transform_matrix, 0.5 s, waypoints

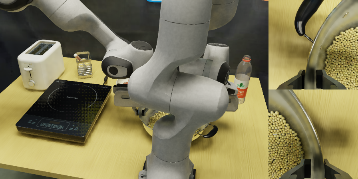R 281 -489 64, -12 -2 -99, 14 -99 0, 11. L 247 -235 66, 0 0 -100, 14 -99 0, 11. Camera -612 -403 745, 82 18 -55, 22 -98 0
right matrix: 0.982 0.144 -0.120 0.281 0.143 -0.990 -0.019 -0.489 -0.122 0.001 -0.993 0.064; gripper: 0.011
left matrix: 0.990 0.143 0.001 0.247 0.143 -0.990 -0.001 -0.235 0.001 0.001 -1.000 0.066; gripper: 0.011

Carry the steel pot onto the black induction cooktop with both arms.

right matrix: 0.983 0.135 -0.122 0.283 0.134 -0.991 -0.018 -0.476 -0.123 0.002 -0.992 0.108; gripper: 0.000
left matrix: 0.991 0.135 0.000 0.247 0.135 -0.991 -0.001 -0.223 0.000 0.001 -1.000 0.109; gripper: 0.000
